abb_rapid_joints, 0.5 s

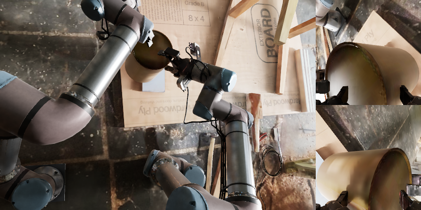R joints 66 -100 129 -135 -45 23, 509 -181 271, 47 56 -69, 45 52 72, 88. L joints 59 -55 63 -91 -129 12, 580 -96 267, -42 -49 -77, 49 59 -64, 88. Camera 189 101 1136, 14 -28 -95, -4 -96 28
T_ROB_R: MoveAbsJ [66.2,-100.5,129.2,-134.6,-45.3,23.3], vmax, fine, tool0;
T_ROB_R: g_MoveTo 87.6;
T_ROB_L: MoveAbsJ [58.6,-54.6,63.4,-90.7,-129.2,12.1], vmax, fine, tool0;
T_ROB_L: g_MoveTo 87.6;

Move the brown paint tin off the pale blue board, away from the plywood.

T_ROB_R: MoveAbsJ [72.2,-98.8,129.4,-142.1,-46.8,31.0], vmax, fine, tool0;
T_ROB_L: MoveAbsJ [61.1,-56.4,65.6,-89.0,-129.3,15.7], vmax, fine, tool0;
T_ROB_L: g_MoveTo 87.3;
